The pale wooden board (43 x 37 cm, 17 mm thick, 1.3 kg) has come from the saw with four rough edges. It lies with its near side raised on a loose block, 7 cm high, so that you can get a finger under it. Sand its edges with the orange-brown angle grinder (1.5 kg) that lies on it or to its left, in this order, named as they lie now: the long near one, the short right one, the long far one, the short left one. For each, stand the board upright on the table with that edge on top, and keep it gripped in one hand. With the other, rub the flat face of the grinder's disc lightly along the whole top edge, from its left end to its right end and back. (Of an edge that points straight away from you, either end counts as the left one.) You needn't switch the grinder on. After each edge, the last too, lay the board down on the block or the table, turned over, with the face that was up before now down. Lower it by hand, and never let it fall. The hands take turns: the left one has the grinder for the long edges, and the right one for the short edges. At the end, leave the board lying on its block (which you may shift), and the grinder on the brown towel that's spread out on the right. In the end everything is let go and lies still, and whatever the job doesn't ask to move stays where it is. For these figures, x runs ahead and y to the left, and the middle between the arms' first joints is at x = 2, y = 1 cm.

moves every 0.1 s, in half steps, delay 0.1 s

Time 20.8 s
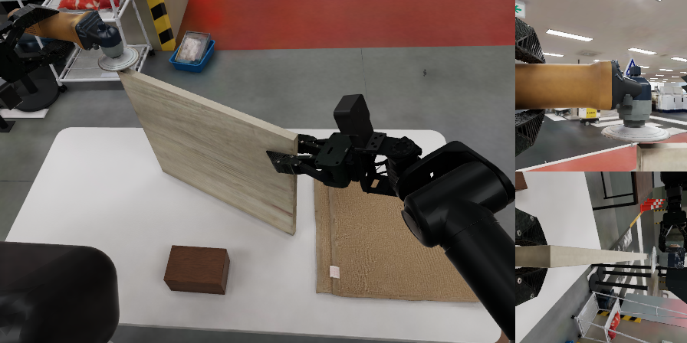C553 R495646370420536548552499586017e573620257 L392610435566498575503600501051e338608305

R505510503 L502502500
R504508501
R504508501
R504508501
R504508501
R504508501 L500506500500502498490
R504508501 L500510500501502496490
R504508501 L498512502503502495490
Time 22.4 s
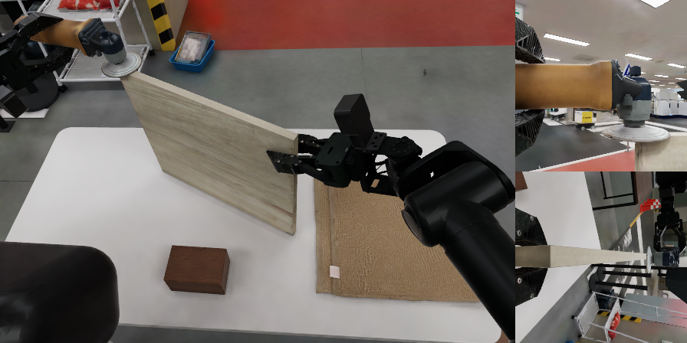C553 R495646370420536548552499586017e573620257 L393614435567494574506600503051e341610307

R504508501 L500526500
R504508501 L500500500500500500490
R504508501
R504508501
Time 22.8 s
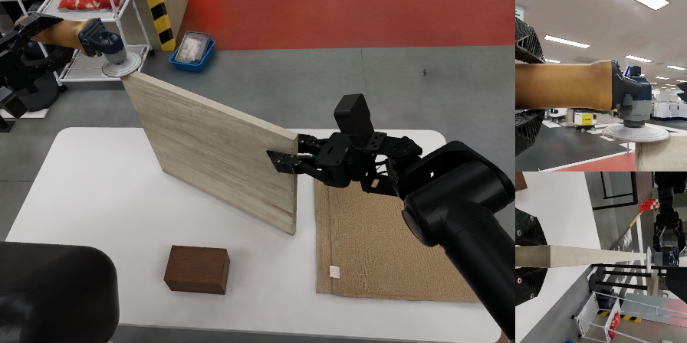C553 R496646370420536548552499586017e573620257 L393614436567493574507600504051e341610308

R504508501
R504508501
R504508501 L500506500
R504508501 L500508500
R504508501 L518506488500502502490
R504508501 L536506477
R504508501 L559506464498502502490
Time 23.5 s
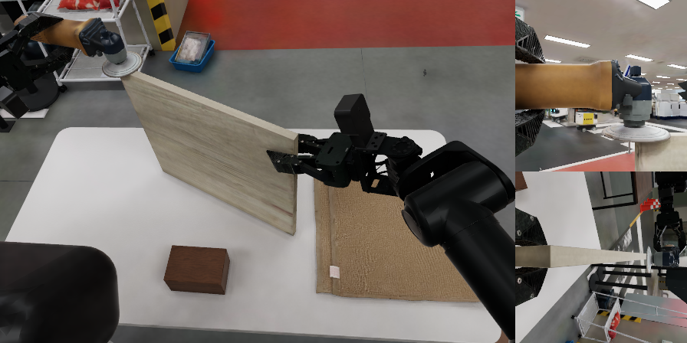C553 R496646370420536548552499586017e573620257 L394614435567493574506600505051e340610306

R504508501 L574506456
R504508501 L561508463
R502508502 L557508464500504502490
R502508500 L555508465
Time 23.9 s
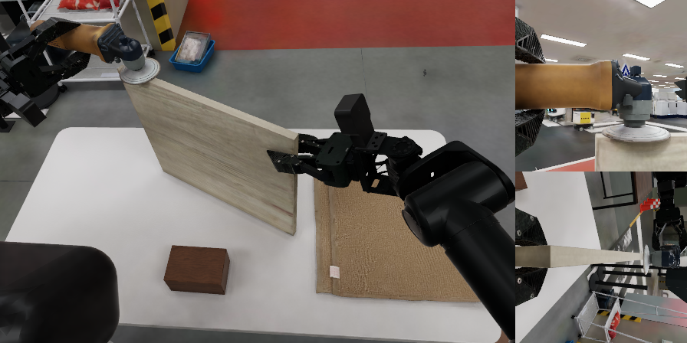C553 R496646371420536549552499586017e573620257 L405614428567494574505600504051e335611301

R502508500 L548506468
R502508500 L561508463500506502490
R502508500 L561508463
R502508500 L546508469
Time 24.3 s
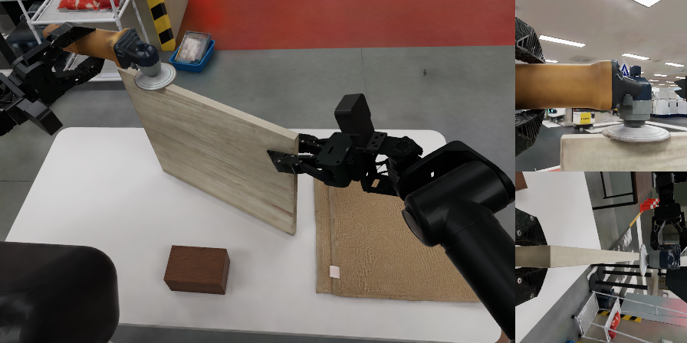C553 R496646371420536549552499586017e573620257 L414613423567494574504600505051e333611298

R502508500 L554506465501502504490
R502508500 L557506464
R502508500 L550506468
R502508500 L557506464e506520499
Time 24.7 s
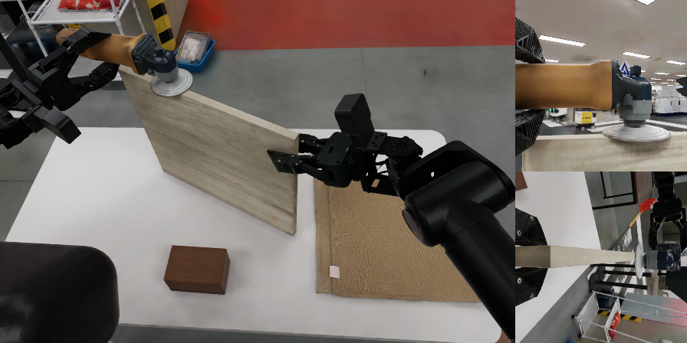C553 R496646371420536549552499586017e573620257 L424613416567494574503600505051e332612297

R502508500 L556508467501500504490e508524500
R502508500 L550506468
R502508500 L562506459500506502490
R502508500 L563504461
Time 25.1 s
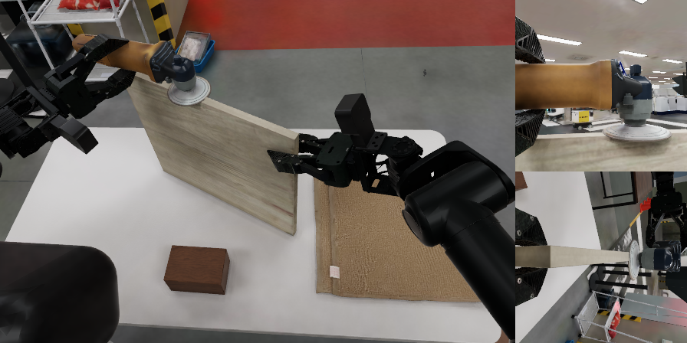C553 R496646371420536549552499585017e573620257 L433613411567495574502600505051e333615297

R502508500 L552504468
R502508500 L557504464503504503490
R502508500 L557502464
R502508500 L554504465
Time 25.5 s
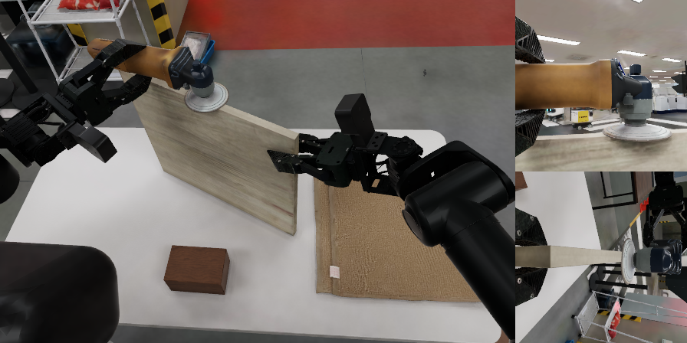C553 R496646371420536549552499585017e573620257 L443613406566495575501600506051e336617298

R502508500 L562506459
R502508500 L561504461503500503490
R502508500 L552502466
R500508498 L562504457501506504490
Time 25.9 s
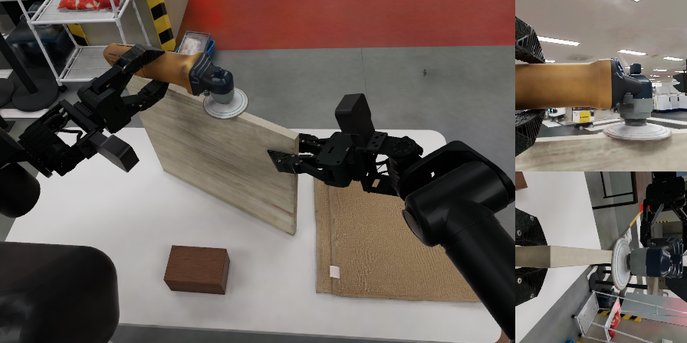C553 R496646371420536549552499585017e573620257 L453613400566496575500600506051e340621301

R500508498 L563502461
R500508498 L555502465e529528512
R500508498 L560502457e534530513
R500508498 L560500459502500502490
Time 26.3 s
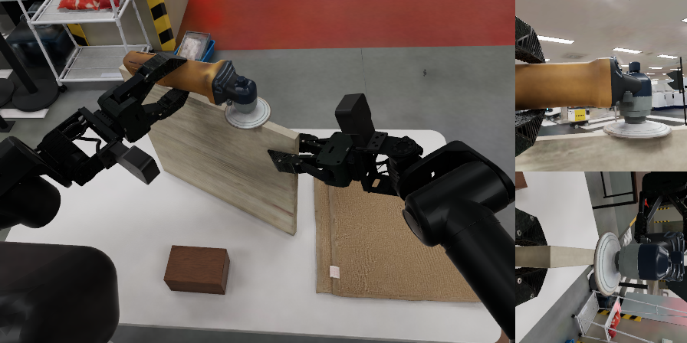C553 R496646371421536549552499585017e573620257 L463613394567497574498600506051e345624305

R500508498 L551498464
R500508498 L560498456502506502490
R500508498 L562496459
R500508498 L553496463
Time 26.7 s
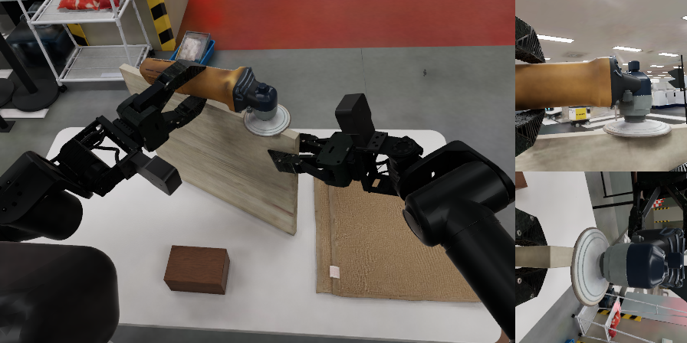C553 R496646371421536549552499585017e573620257 L472613388567498575497600505051e352628308

R500508498 L545498465504504501490
R500508498 L539496473
R500508498 L515498486
R500508498 L484500504
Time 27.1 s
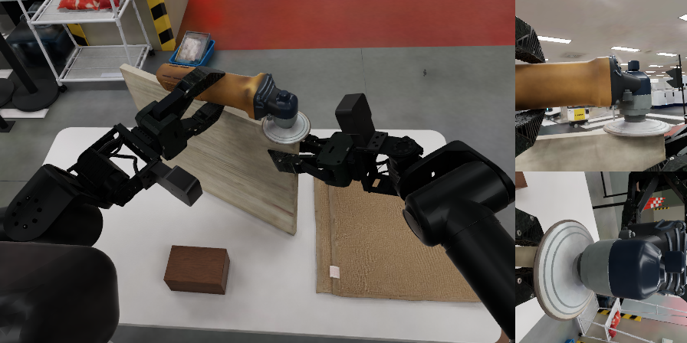C553 R496646371421536549552499585017e573620257 L480613383568498574497600506051e357629310

R500508498 L451500528
R500508498 L434500542
R500508498 L450498534
R500508498 L450498532
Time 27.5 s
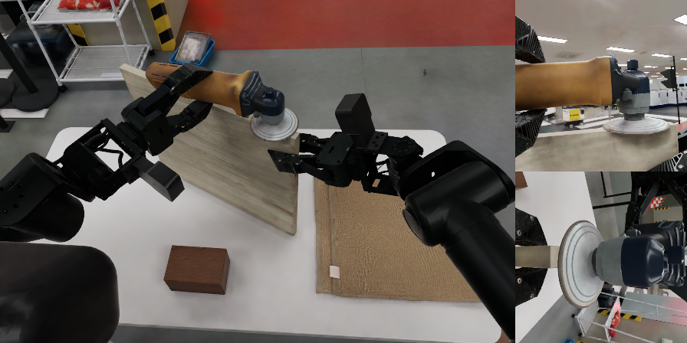C553 R496646371421536549552499585017e573620257 L473613387569498572497600506052e351627307

R500508498 L446500533
R500508498 L448498534e474500477
R500508498 L443500538502494500490e477500479
R500508498 L441502536
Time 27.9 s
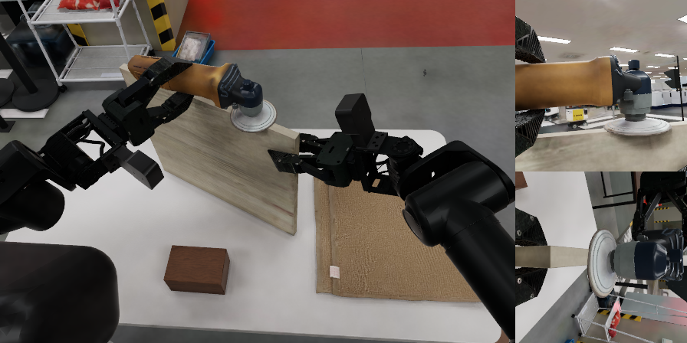C553 R496646371421536549552499585017e573620257 L464614392569498573497600506052e345625304

R500508498 L448500532
R500508498 L445500537504496499490
R500508498 L443502536
R500508498 L450500534
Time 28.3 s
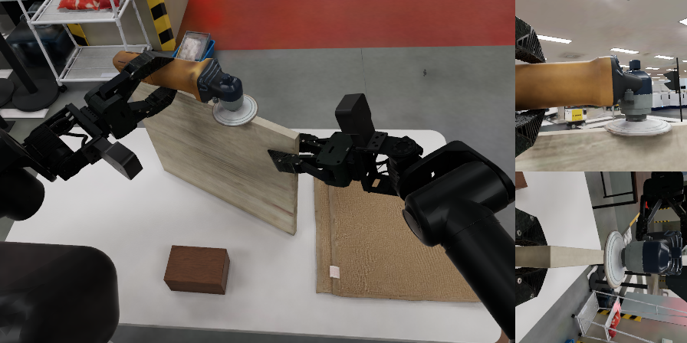C553 R496646371421536549552499585017e573620257 L454614398570497572499600505052e340622300

R500508498 L445502537502494502490
R500508498 L443502536
R500508498 L446500535
R500508498 L440500541502494502490
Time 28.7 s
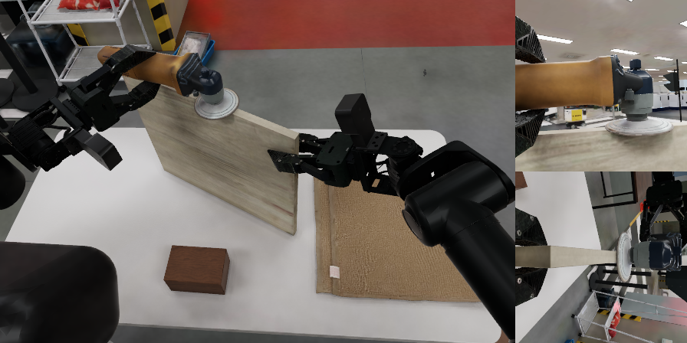C553 R496646371421536549552499585017e573620257 L447614402570497572500600505052e336620298

R500508498 L439502539
R502508498 L446500535
R502508498 L442500540502494502490
R502508498 L438502541
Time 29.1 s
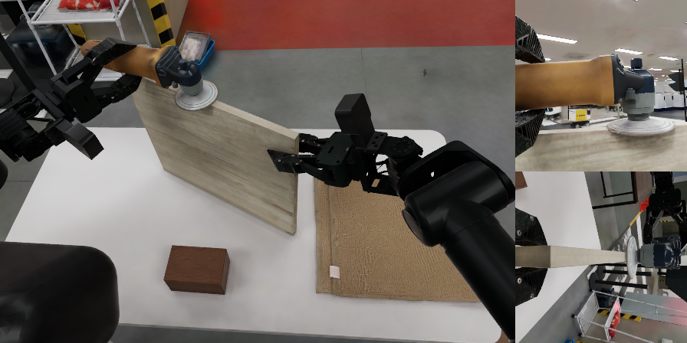C553 R496646371421536549552499585017e573620257 L435614409569496573500600505052e334617296

R502508498 L446502535
R502508498 L439502539
R502508498 L439502539
R502508498 L445502535e502504502
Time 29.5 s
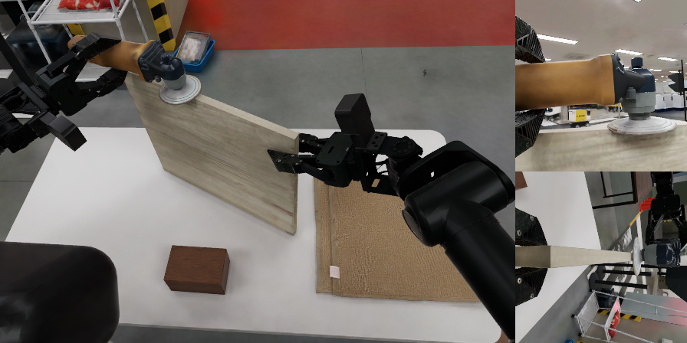C553 R496646371421536549552499585017e573620257 L426615415569496572500600505052e333616296

R502508498 L436502541502494500490e505506503
R502508498 L437508539
R502508498 L452508532
R502508498 L439506539
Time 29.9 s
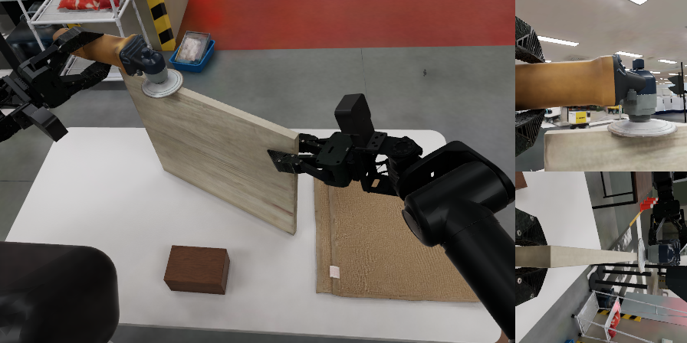C553 R496646371421536549552499585017e573620257 L418614420569495572501600506051e334616297

R502508498 L433506540
R502508498 L445506535
R502508498 L445506535498496500490
R502506498 L453506529
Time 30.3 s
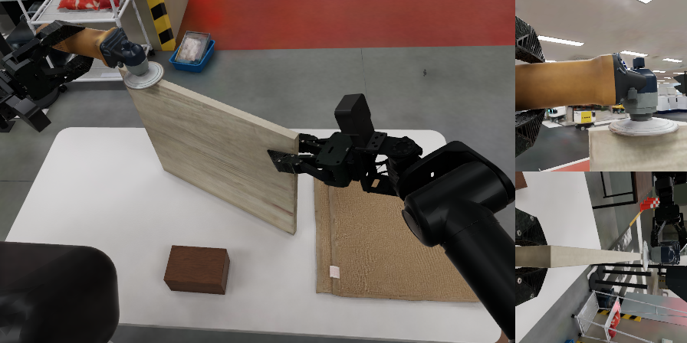C553 R496646371420536549552499585017e573620257 L406615427568495573501600506052e335614300

R502506498 L450506532
R502508498 L463506525
R502506498 L472508519
R502506498 L477508516
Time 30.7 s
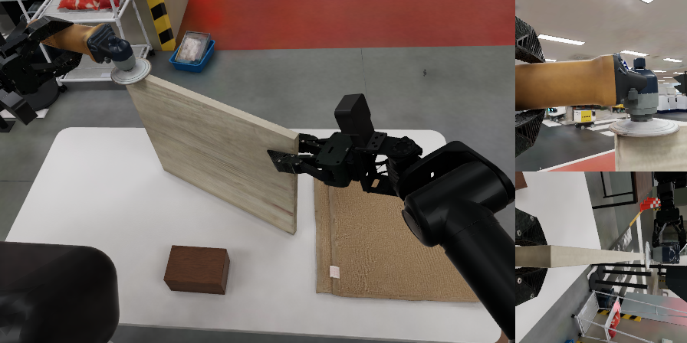C553 R496646371421536549552499585017e573620257 L399615432568495573501600505052e338613303

R502506498 L473508516
R502506498 L471508517
R502506498 L476508514500496498490
R502506498 L480508513
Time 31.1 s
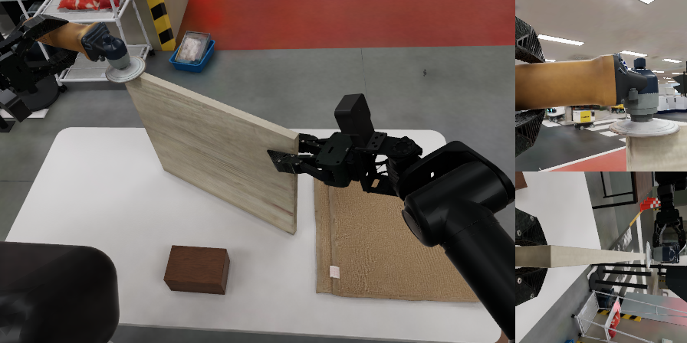C553 R496646371421536549552499585017e573620257 L395615434568495573501600506052e341612306

R502506498 L482508510
R502506498 L482508510
R502506498 L482508510
R502506498 L488506509
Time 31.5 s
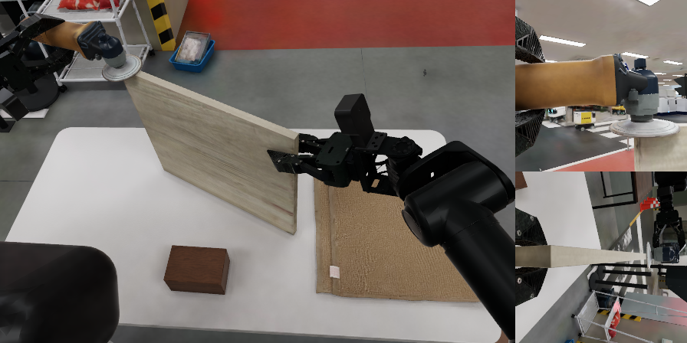C553 R496646371421536549552499585017e573620257 L393615435568494573502600506051e342612308

R502506498 L491506506
R502506498 L495508503
R502506498 L494508501
R502506498 L494508501
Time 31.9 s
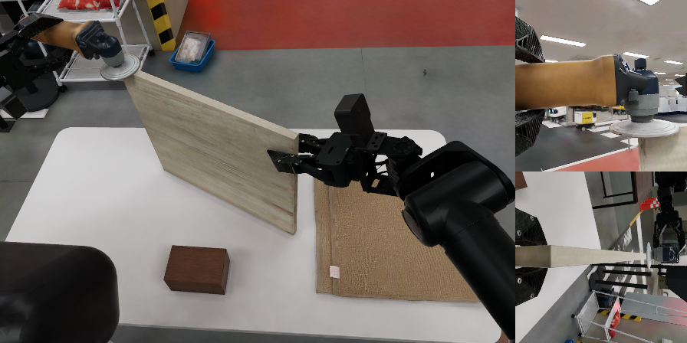C553 R496646371421536549552499585017e573620257 L392615436568494573502600506051e343612308

R502506498 L496508501
R502506498 L496506501
R502506498 L496506501
R502506498 L494478493
R502506498 L491448486
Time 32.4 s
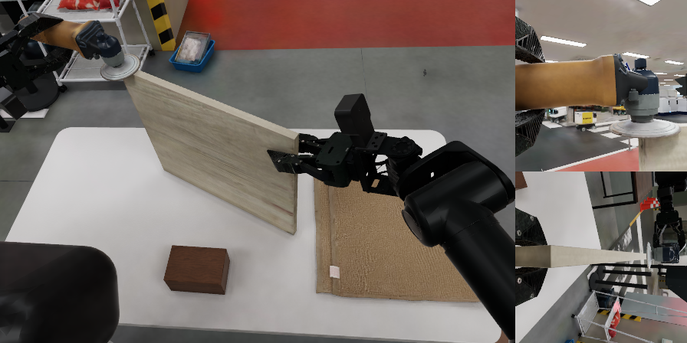C553 R496646371421536549552499585017e573620257 L392615436568495573502600505051e342612308

R502506498 L494440485
R495496503492506502490 L523456464503512497490
R490484509486510503490 L542478443502520498490
R484474512486512503490 L544486434500522498490
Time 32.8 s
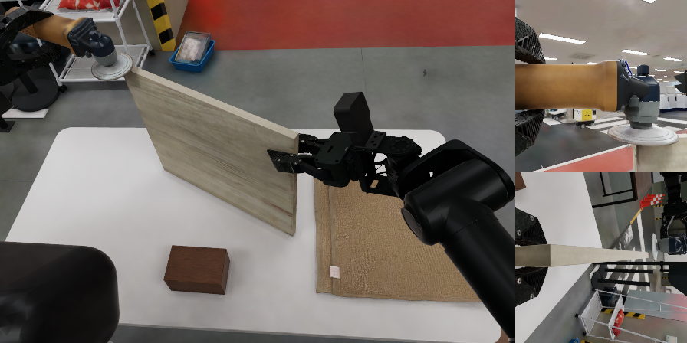C553 R496647371422538550555503584017e573620258 L392609431570496572501600504050e338610304

R485470516487510505490 L541502439500520498490
R488468519487510507490 L541512439500518498490
R490468521487512507490 L545516438500520498490
R491472514493506506490 L535508455502516498490
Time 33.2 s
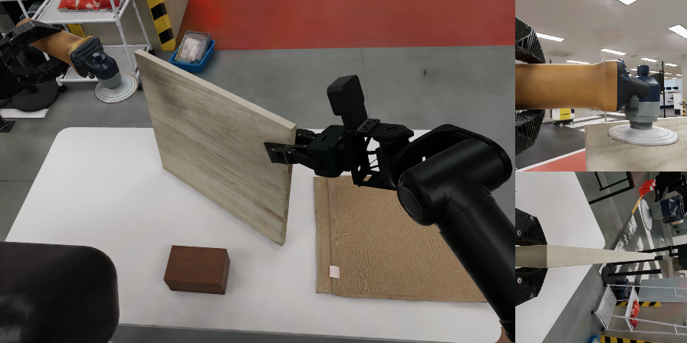C553 R494645374426542552562516577017e572620263 L399612419578498562501600503050e335610300

R500474527488508509490 L530504462501512496490
R505472540478514513490 L531506456501514496490
R509472547475516514490 L539512446500518498490
R514476550475516516490 L541514445500518498490
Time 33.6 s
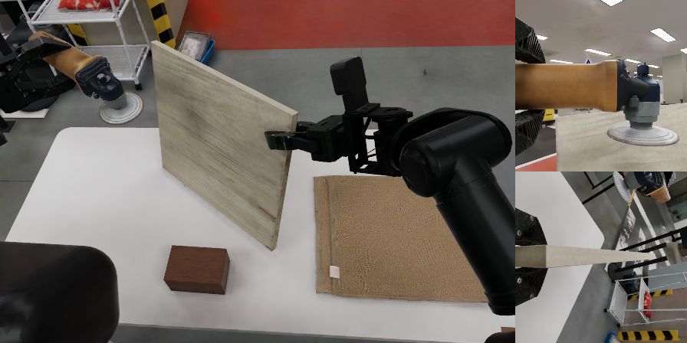C553 R495643378427545551566528569017e569621269 L404615412583497556501600503050e334611299

R514482544477518516490 L538514444499518496490
R515486540477520516490 L541516439499520496490
R516490527479522517490 L543518439500520498490
R517494519479524517490 L543518439500520498490
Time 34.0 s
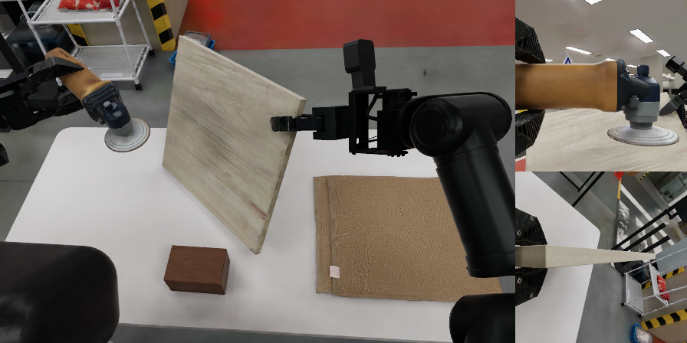C553 R498643385429549551571551549017e564623279 L412621399590498544501600502050e333613297

R515498505481526517490 L543514439499520496490
R513500495483528516490 L543516437499520496490e503520495
R511504485485528516490 L543516437499520496490e505520495
R509508477487530515490 L543514439499520496490
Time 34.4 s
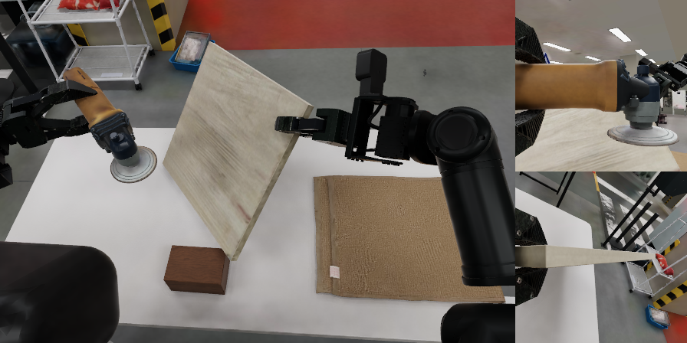C553 R500646384433550555571565526017e562627276 L419627388595500532500600501050e333615296

R506510466488532517490 L543508439499520494490
R503512458489532517490 L543510439499520494490
R499514451491532516490 L545514436499520496490
R496516446491532516490 L545516436497520497490
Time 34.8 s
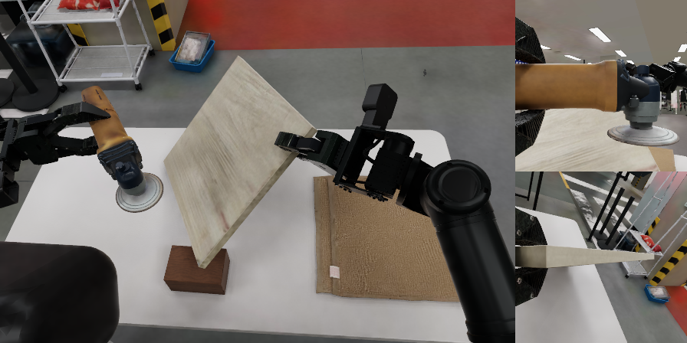C553 R500650376441549564566575503017e563635261 L427631376598499520501600500050e334617296

R493518442491532516490 L543514437497520495490
R490520441493530516490 L541514439499520496490
R495510460496520511490 L529506456499514496490
R491512461496520511490e452536435 L527504459497512495490
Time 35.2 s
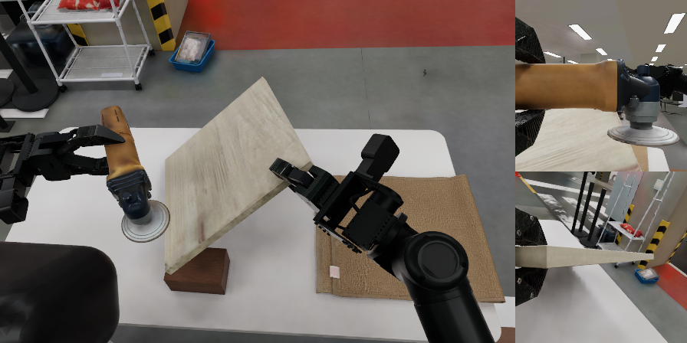C553 R498656364449547572556582485017e557644241 L433636366600500508500600499050e335620297

R487518452497524513490e434542417 L532506452497514495490
R488516458497520513490 L532508454497514497490
R486518456499520513490 L530506454497514497490
R482524449499522515490 L530506454499514496490
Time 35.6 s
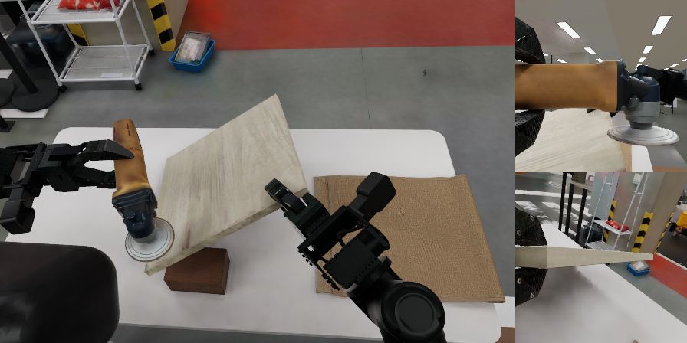C553 R495661355456546577546585476017e546650226 L438639359600500501500600498050e336621297

R483522453497520515490 L530508452499516496490
R481524453499520515490 L530506452497516495490
R476530450502522516490 L530506454497514495490
R476534450500522518490 L530510452497514497490
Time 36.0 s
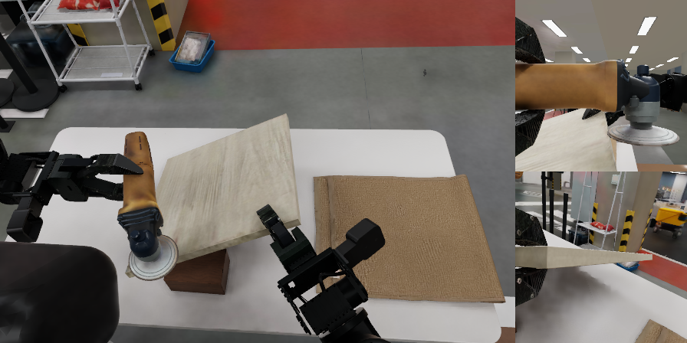C553 R491667345464542583534589470017e532651209 L443643352600500493500600498050e338623298

R479536454500518518490e454462426 L530508450497516497490
R479540454502518518490e473454436 L530504452497516495490
R477544454504516518490 L530506452497514495490
R485528471501510512490 L521502466497510497490
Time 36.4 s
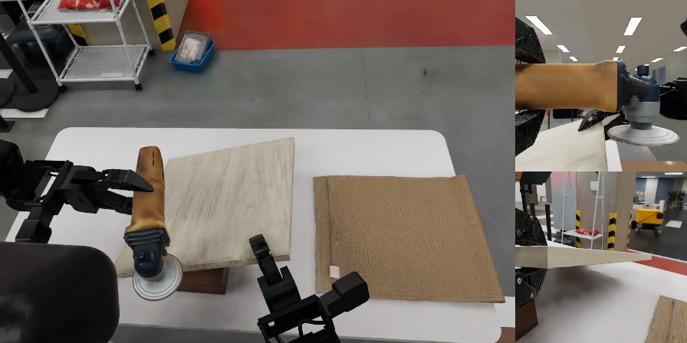C553 R486676336470537588519593468017e521644194 L447646344599500484500600498050e340626299

R491532478503508512490 L521500464497510497490
R492548473507510513490e515480486 L526502459497512497490
R491556469506510515490e524482490 L530508452495514497490
R493536479504506509490 L522502462495512495490
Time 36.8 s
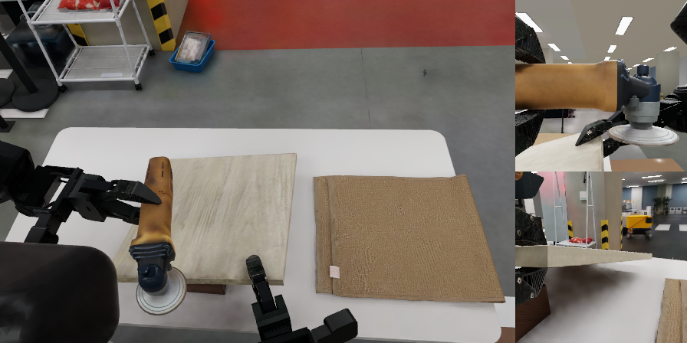C553 R484685330473531591508595470017e518640189 L451649339598500479499600497050e342627299

R499532488504504507490 L517500467497510497490
R502532491506502507490e521504510 L516498472497508497490
R503530493505502505490e527506512 L516500472497508497490
R503524495505500503490 L514500472497508497490
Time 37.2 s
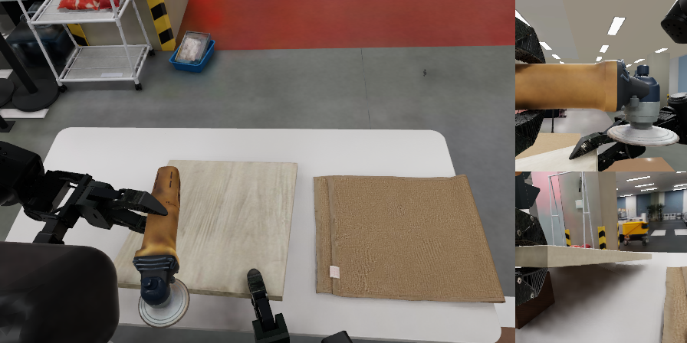C553 R484692326474526593502596473017e521639190 L454651334597500474499600497050e344629300

R503520497503500503490 L513496475497508495490
R502516500503502503490 L511492477497506495490
R502514500 L512494479497506497490e501494506
R502512500502502502490e517504511 L510494481497506497490e501492506
